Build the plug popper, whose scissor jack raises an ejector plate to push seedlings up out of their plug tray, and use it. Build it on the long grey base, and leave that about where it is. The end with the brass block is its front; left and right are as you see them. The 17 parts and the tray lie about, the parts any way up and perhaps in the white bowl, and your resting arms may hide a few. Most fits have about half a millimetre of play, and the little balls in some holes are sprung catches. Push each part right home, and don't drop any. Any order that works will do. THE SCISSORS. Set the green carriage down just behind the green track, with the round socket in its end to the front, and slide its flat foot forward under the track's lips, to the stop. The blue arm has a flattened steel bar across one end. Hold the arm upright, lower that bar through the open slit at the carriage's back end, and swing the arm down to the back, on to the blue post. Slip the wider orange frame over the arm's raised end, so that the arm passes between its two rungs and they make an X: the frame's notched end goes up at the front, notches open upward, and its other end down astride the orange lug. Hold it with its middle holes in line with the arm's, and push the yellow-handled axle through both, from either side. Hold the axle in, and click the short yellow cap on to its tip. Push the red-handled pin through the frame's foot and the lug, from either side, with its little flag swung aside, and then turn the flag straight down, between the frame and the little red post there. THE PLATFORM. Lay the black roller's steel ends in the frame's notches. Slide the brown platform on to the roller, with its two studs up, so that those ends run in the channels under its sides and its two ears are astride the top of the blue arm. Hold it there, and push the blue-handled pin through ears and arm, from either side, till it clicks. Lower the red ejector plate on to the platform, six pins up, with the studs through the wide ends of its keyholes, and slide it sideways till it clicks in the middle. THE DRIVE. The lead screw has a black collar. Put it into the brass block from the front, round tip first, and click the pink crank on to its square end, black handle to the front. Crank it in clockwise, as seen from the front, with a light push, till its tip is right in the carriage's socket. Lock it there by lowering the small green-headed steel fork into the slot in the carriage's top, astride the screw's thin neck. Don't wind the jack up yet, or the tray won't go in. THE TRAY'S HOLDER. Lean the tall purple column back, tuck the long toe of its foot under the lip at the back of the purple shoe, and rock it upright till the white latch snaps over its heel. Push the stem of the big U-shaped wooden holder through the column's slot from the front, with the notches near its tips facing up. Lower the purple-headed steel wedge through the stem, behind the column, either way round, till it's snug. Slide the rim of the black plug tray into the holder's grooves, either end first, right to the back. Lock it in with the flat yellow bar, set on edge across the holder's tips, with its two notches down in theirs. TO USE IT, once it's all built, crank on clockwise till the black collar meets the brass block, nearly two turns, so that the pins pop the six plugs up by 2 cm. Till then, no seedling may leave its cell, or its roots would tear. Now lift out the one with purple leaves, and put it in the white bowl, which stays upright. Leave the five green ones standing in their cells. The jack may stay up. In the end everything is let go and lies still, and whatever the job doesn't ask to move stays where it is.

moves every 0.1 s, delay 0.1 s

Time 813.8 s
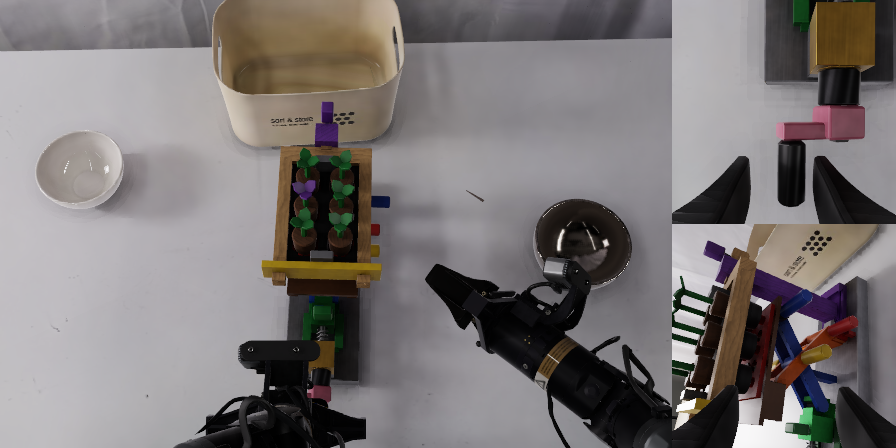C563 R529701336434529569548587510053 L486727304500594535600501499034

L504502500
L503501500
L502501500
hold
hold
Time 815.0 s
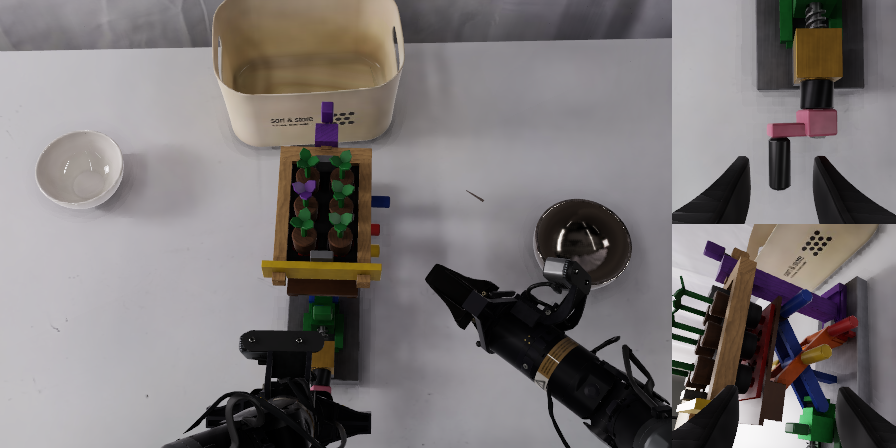C563 R529701336434529569548587510053 L488717305503593537600499496034

L501433520508503500500
L500435526508504500500
L498437531509504500500
L497440536509504500500
L498442539509504499500
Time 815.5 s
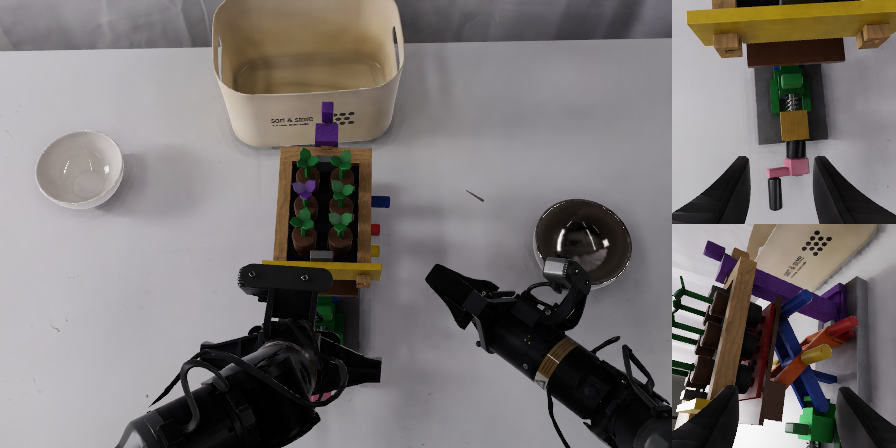C563 R529701336434529569548587510053 L490691315506588548599499490034

L498454540508503500500
L498467539507503500500
L498477536505503501500
L499485536504502500500
L501489534504502500500
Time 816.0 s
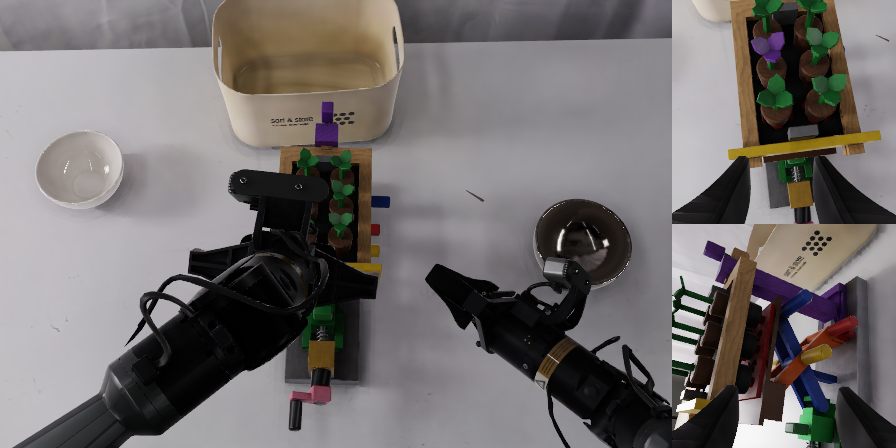C563 R529701336434529569548587510053 L489676332509582557599500485034

L502493530504502499500
L503494525504502499500
L503496520503502498500
L503498516502501498500
L503500513
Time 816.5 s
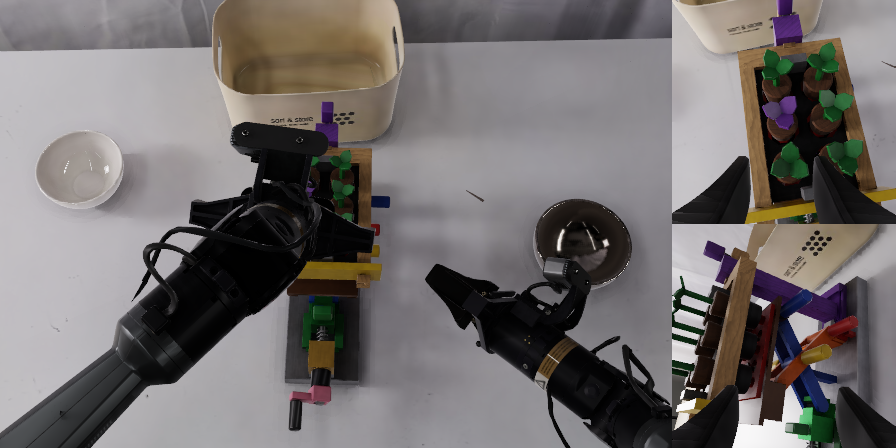C563 R529701336434529569548587510053 L489675342509580559599501483034

L503500511
L503499510502501498500
L503498510502501498500
L503498510502501498500
L503498508
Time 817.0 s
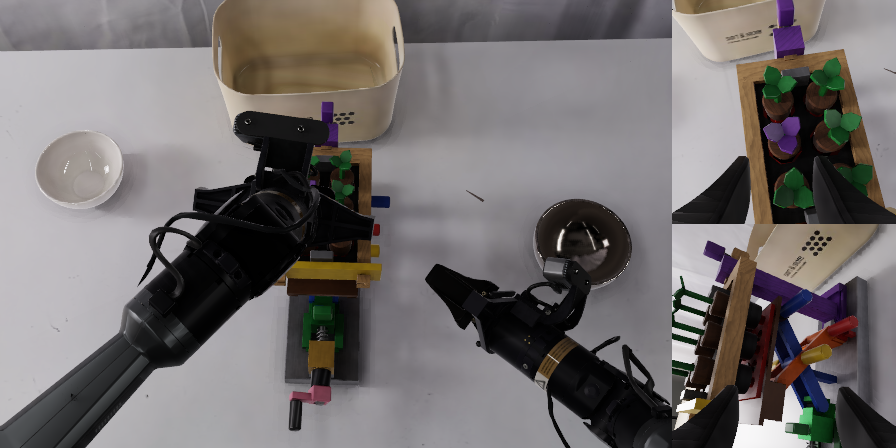C563 R529701336434529569548587510053 L489677346510580560598501482034

L502497505
L502496503
L502495502
L502495501
L502495501
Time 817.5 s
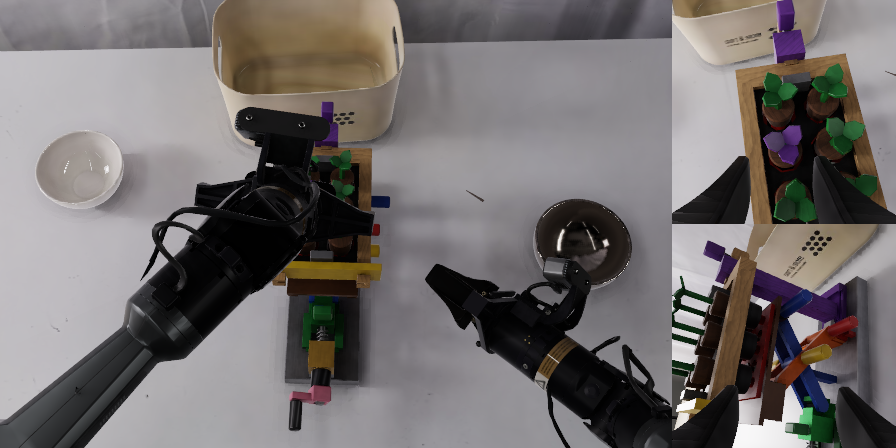C563 R529701336434529569548587510053 L489677348510579560598501482034

L502495501
L502495501
L502495501
L502495501
L501496501
L501497501
L500498501
L500498500
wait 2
L501505506
L501510510
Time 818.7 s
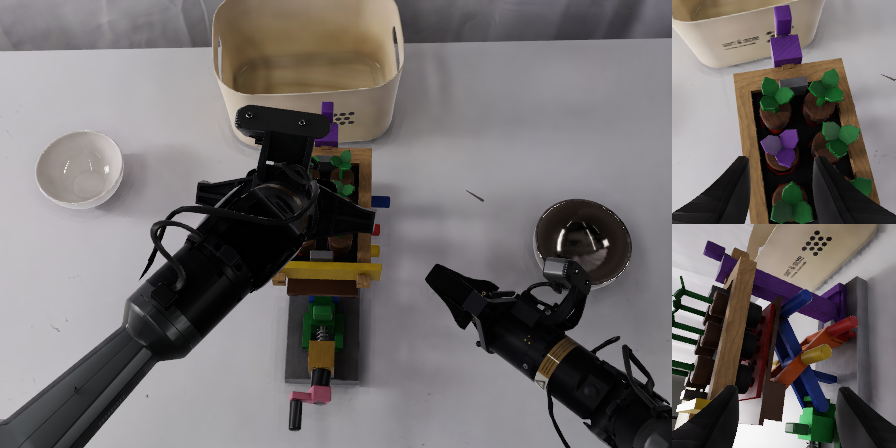C563 R529701336434529569548587510053 L490677348511579560598500482034

L502513512
L501513511
L501511507
L500510506
L500509505
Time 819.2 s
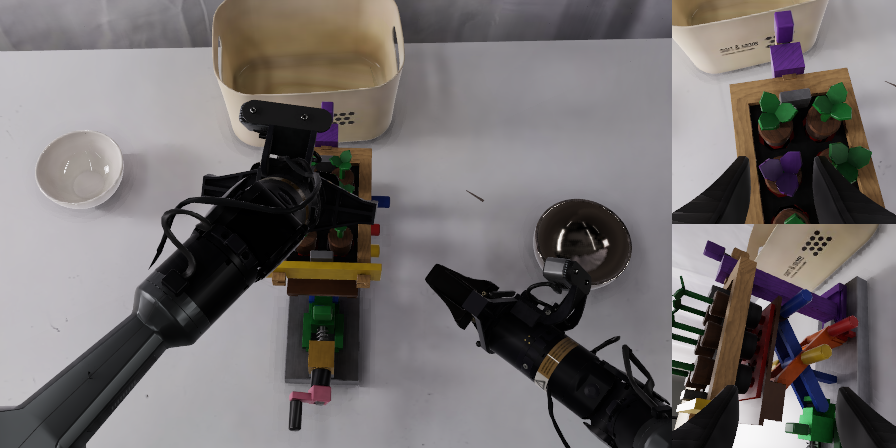C563 R529701336434529569548587510053 L490680352512578561598499482034

L500510505
L500511505
L501511505
L500509503
L499507501
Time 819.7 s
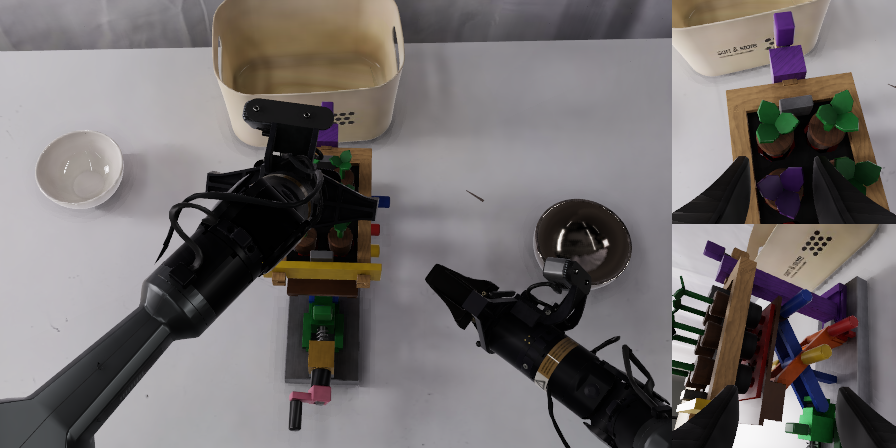C563 R529701336434529569548587510053 L491683355512578561598499482034

L499505500
L499504499
L498504499
L498505499
L498504499
L499504499
L499505499
L498504499
L498504499
L499504499
L499504499
L499504499
L499503499500500501495
L498502499500500501495
L499502499499500501495
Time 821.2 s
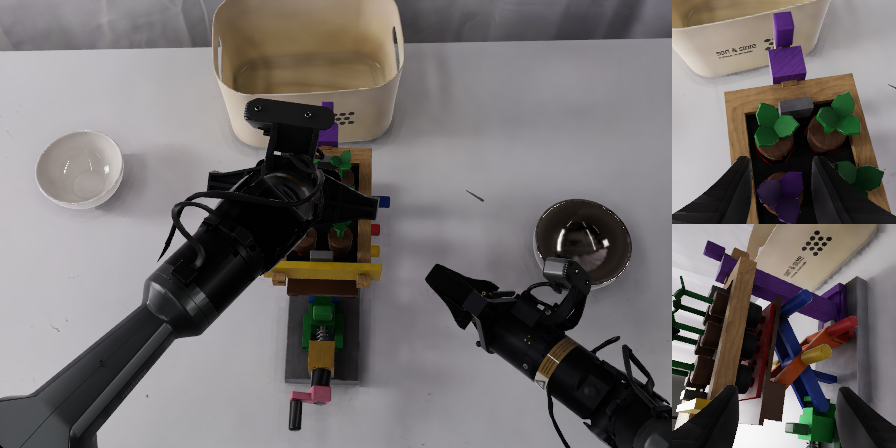C563 R529701336434529569548587510053 L491684355512578561598499482031

L499502499500500501495
L499502499500500501495
L499502499500500501495
L499502499500500501495
L499502499500500501495
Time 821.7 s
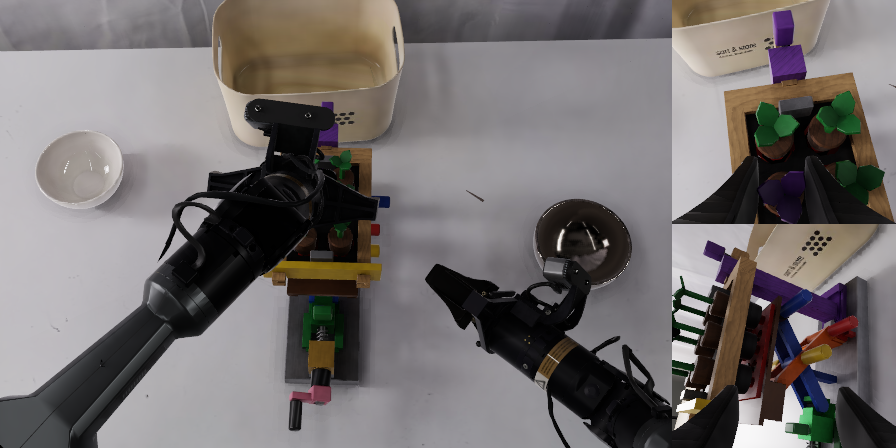C563 R529701336434529569548587510053 L491684355512578561598499482024

L499502499500500501495
L499502499500500501508
L499502499
L499502499
L498501499
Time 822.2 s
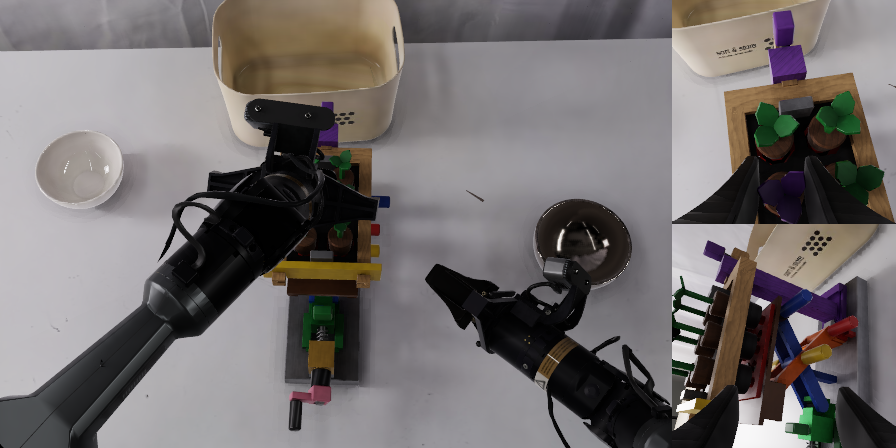C563 R529701336434529569548587510053 L491684355512578561598500482024

L498501499
L498501499
L498497499
L499493499
L499487499
L499482500
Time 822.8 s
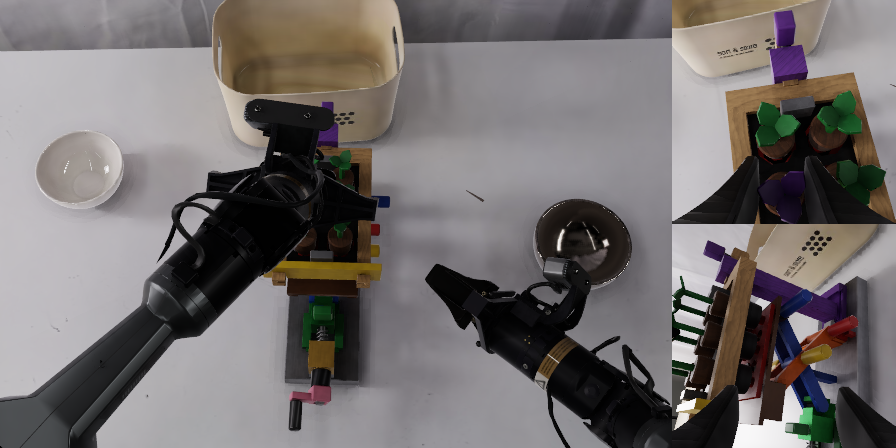C563 R529701336434529569548587510053 L490683355511578561598500482024

L500476500
L500473499
L501481498
L501489498
L502497498
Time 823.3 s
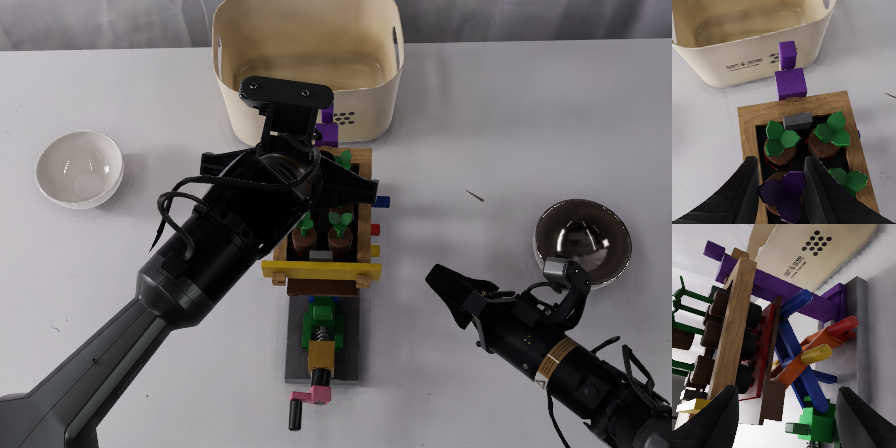C563 R529701336434529569548587510053 L490675355511578562598501482024

L502499499
L502498499
L502497499
L502497499
L502497499
L502497499
L502497499
L502497499
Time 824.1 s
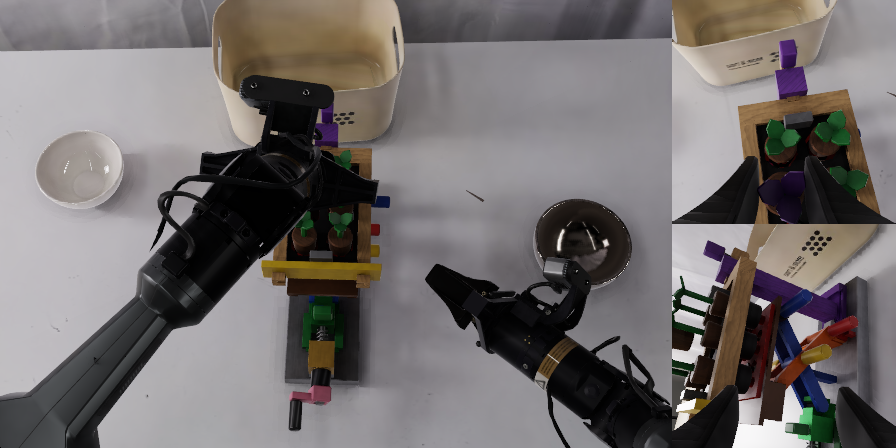C563 R529701336434529569548587510053 L490675355510578561598501482024

L502498499
hold
hold
hold
L487498501
L473497502
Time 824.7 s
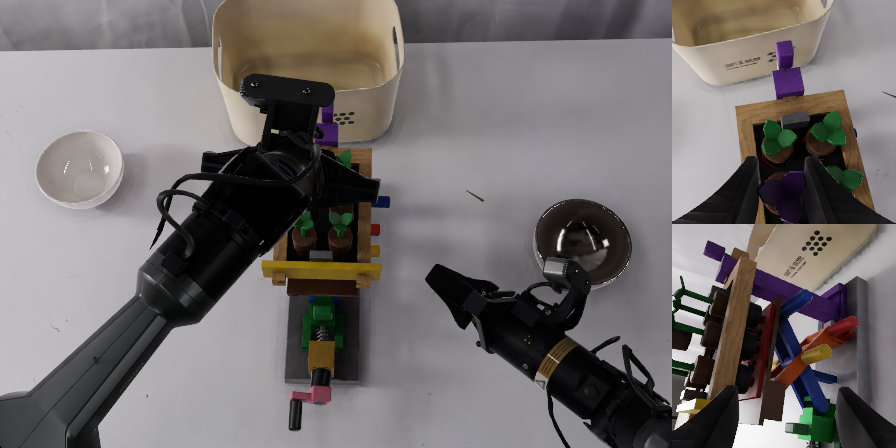C563 R529701336434529569548587510053 L490675355511579561598500482024

L461495503
L458492504
L458495508501499499500
L459499511
L472500509
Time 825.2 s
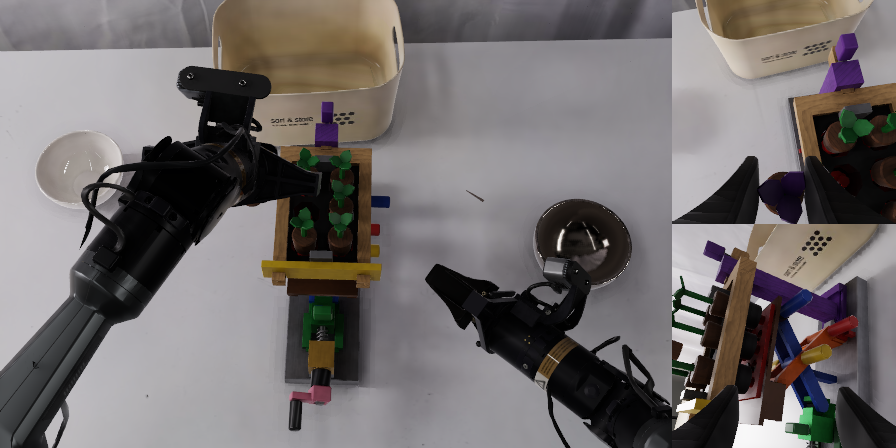C563 R529701336434529569548587510053 L475674356510580560599501483024

L474504512502499499500
L472507516502498499500
L473508517502498499500
L469509520502497499500
L468511521502497499500
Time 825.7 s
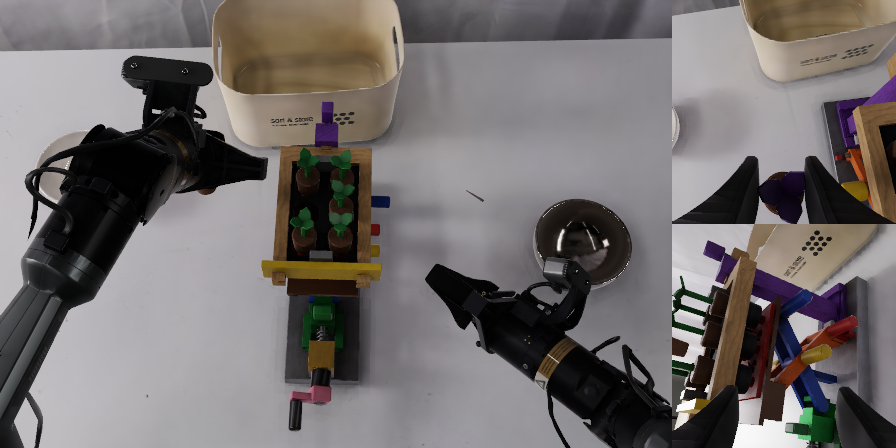C563 R529701336434529569548587510053 L462676361508579560599501486024

L469513521501497499500
L468515522501497500500
L467516523501497500500
L469515521501497500500
L468517521501497500500
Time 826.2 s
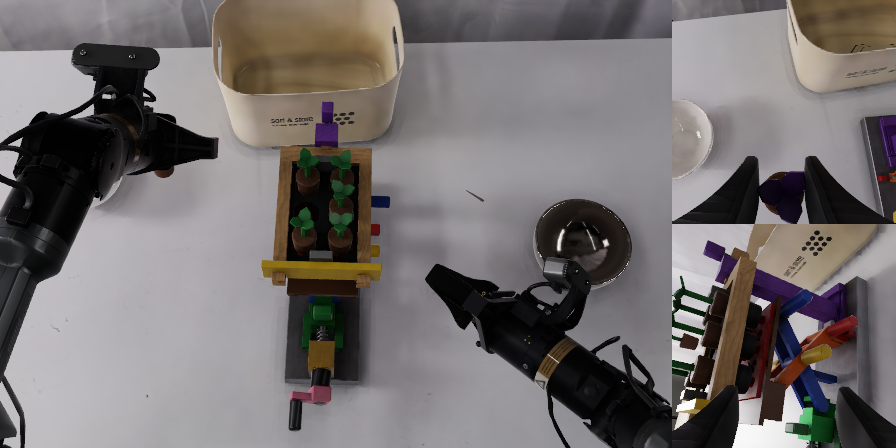C563 R529701336434529569548587510053 L449681369506579561600500490024

L468519521501497500500
L470519520501497499500
L470521520501497499500
L470523520501497500500
L474521518501497500500
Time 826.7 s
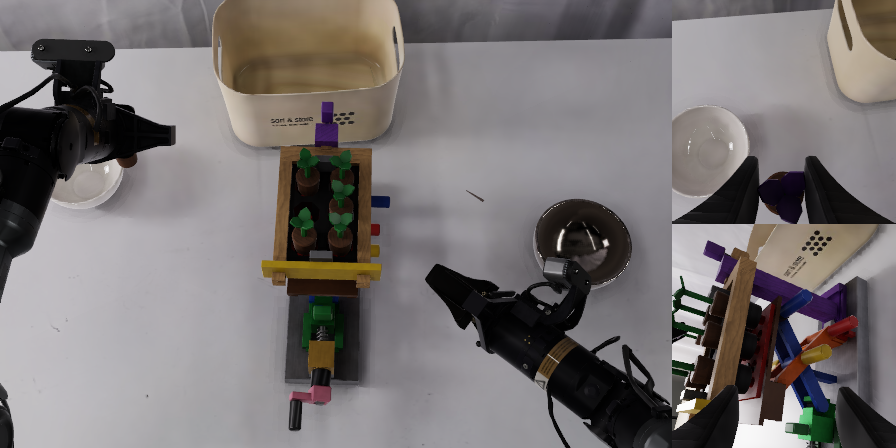C563 R529701336434529569548587510053 L436689376503579561600500494024

L474524518501497500500
L473525518502497500500
L476521516502497500500
L475523516502497500500
L477522515
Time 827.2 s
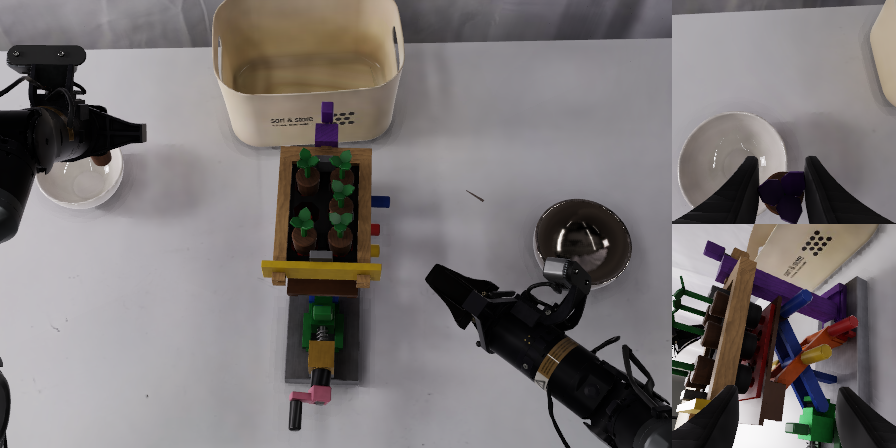C563 R529701336434529569548587510053 L426699382501579561600501498024

L478521515502498499500
L484513510
L487509509
L489506509502498500500
L489506510
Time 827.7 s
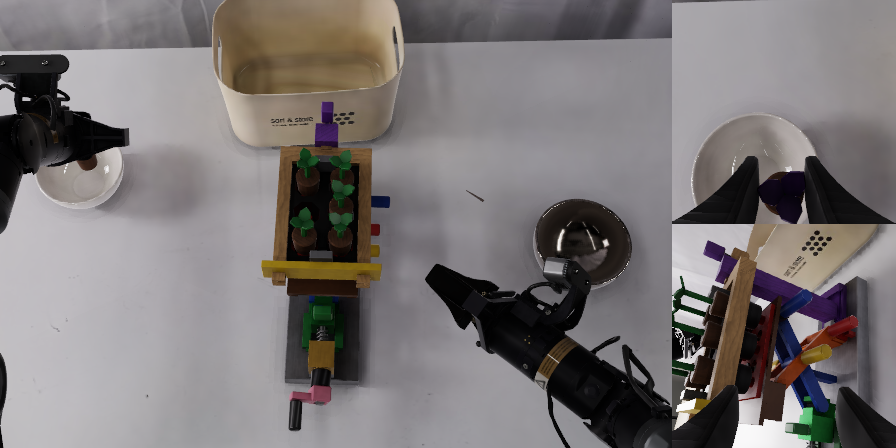C563 R529701336434529569548587510053 L419707386500580560600500500024

L489505509502498500500
L489503508503498500500
L490502508503498500500
L491502508503499500500
L492502507
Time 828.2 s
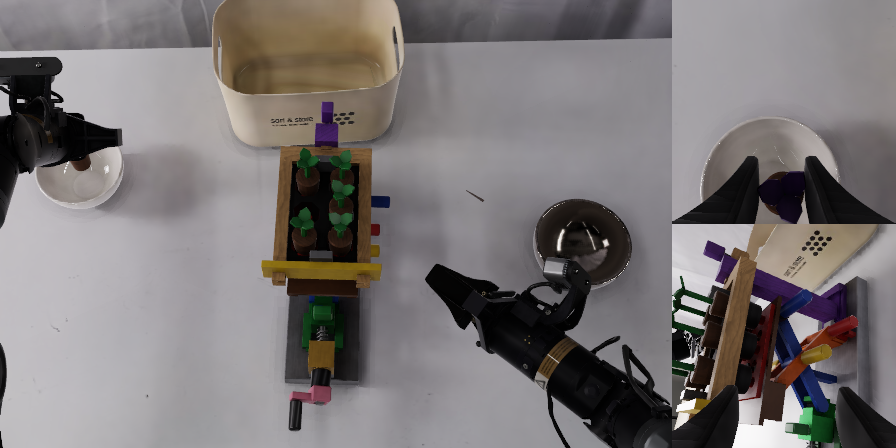C563 R529701336434529569548587510053 L416710388499580560600500501024

L492502507
L494499506
L496497505
L497496504
L497495504503498500500
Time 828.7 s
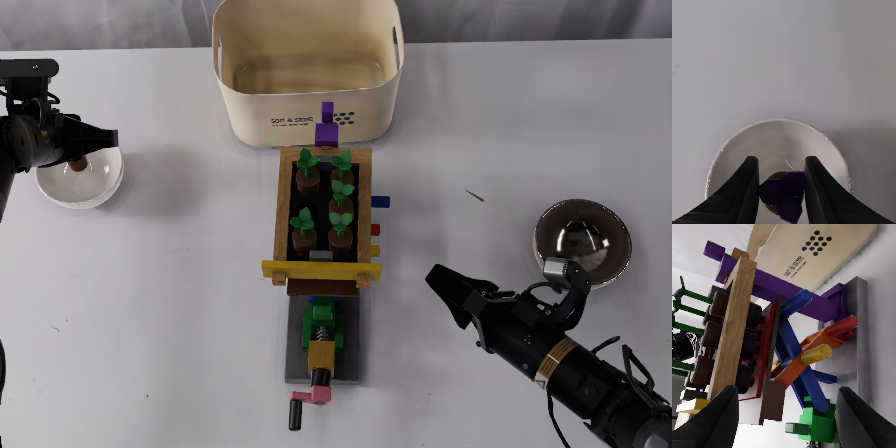C563 R529701336434529569548587510053 L414712389499580560600500501024

L497496503
L498496503
L498496503
L498497502
L498497502
L498497502
L498497502
L498497502
L498497502
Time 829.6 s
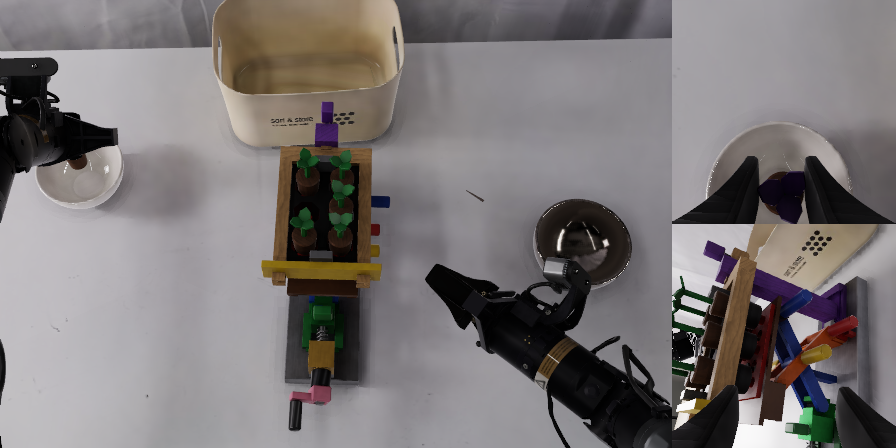C563 R529701336434529569548587510053 L414712389499579561600500501024

L498497502
L499498500
hold
hold
L499512499
L499522499
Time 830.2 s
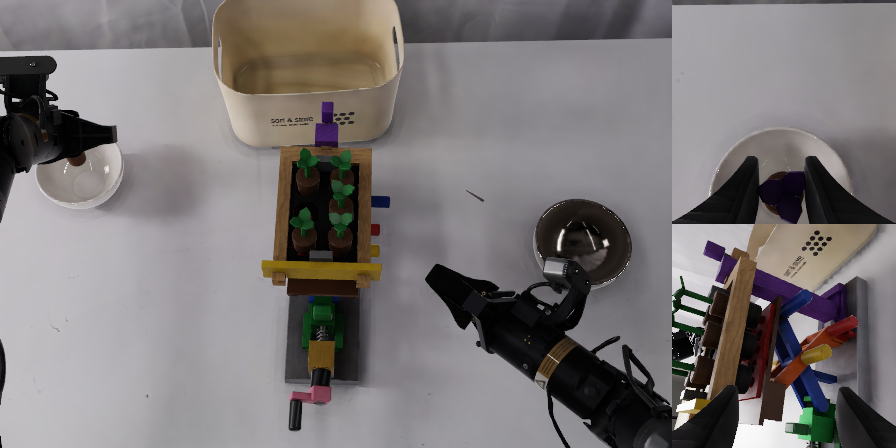C563 R529701336434529569548587510053 L414711390498578562600500502024

L499527499
L499527499
L500524499
L501520499
L501516499
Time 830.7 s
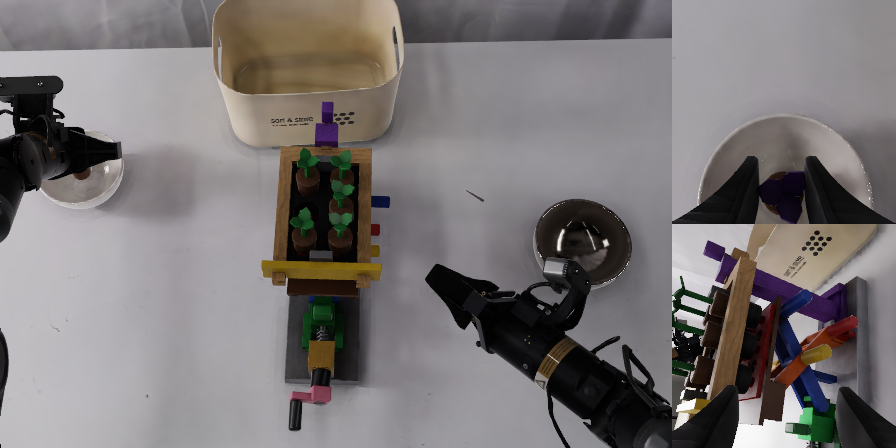C563 R529701336434529569548587510053 L413720389498578563600501503024

L501514499
L501511499
L501511499
L501512499
L501513499
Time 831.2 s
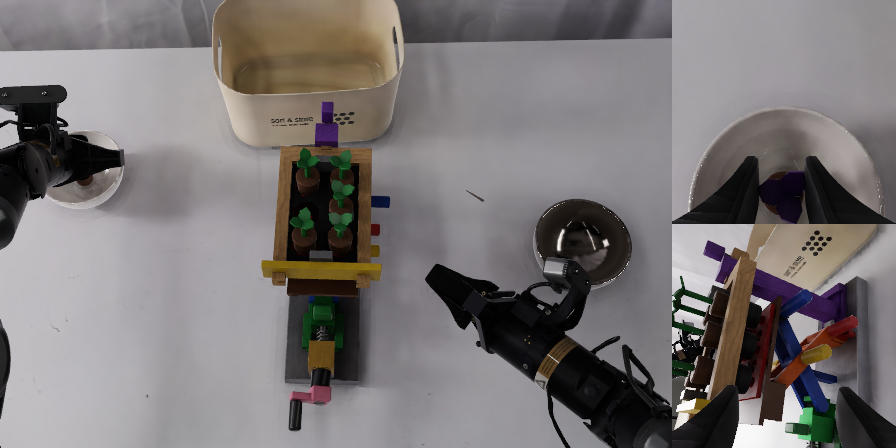C563 R529701336434529569548587510053 L413723389498578563600501503024

L501511499
L501508499
L501506499
L501504499
L501504499
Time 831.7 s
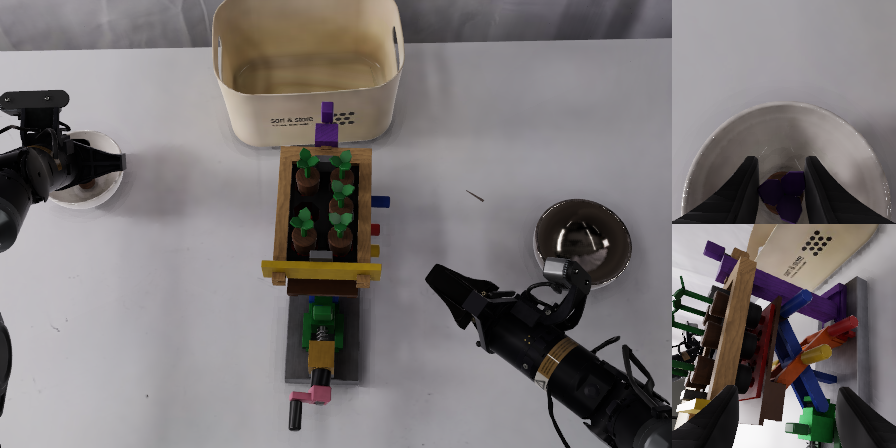C563 R529701336434529569548587510053 L413725389498578563600501503024

L501503499
L501503499
L501503499
L501503499
L501503499
L501503499
L501503499
L500502499
L500502499
L500502499
L500502499
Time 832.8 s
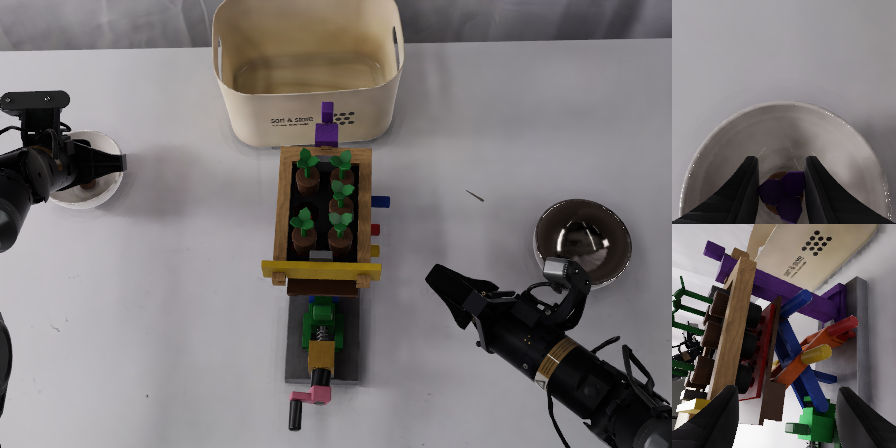C563 R529701336434529569548587510053 L413726389498578563600500503024

L500502499
L500502499
L500502499
L500502499
L500502499
hold
L500502499
L500503499
L500503499
L500502499
L500502499
L500503499
L500503499
L500503499
L500502499
L500503499
L500503499
L500502499
L500502499
L500503499
L500503499
L500502499499501500521
L500502499499501500521
L500501499499500500512
L499496501
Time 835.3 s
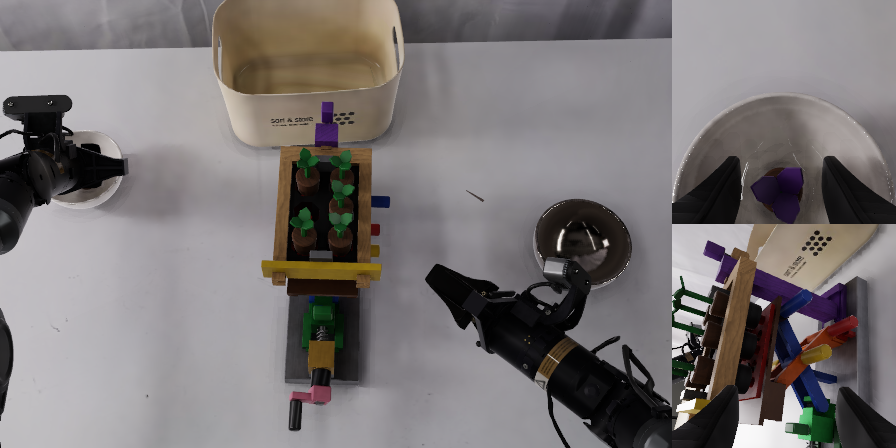C563 R529701336434529569548587510053 L413728389499579562600500502044

L500493501
L499493501
L500493502
L500493502
L500493502
L500493502
L500493502
L500492502
L500492502
L500492502
L500492502
L500493502
L500493502
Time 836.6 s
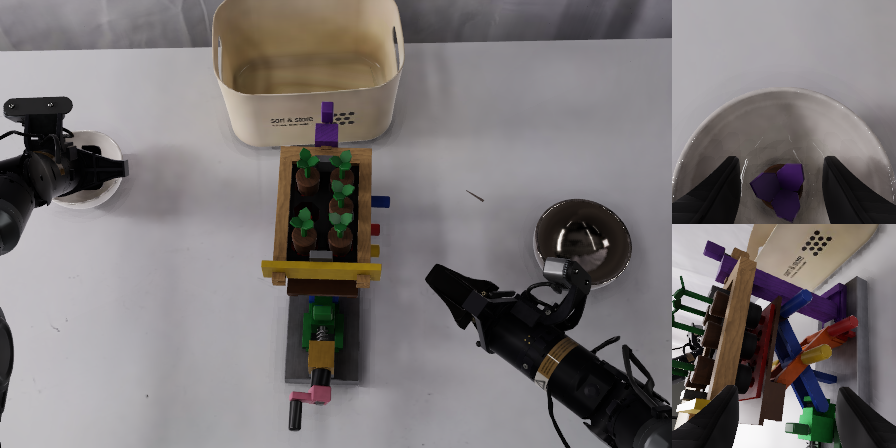C563 R529701336434529569548587510053 L413729388499579561600500503044

L500492503
L500492503
L500483500
L500474497
L500464493
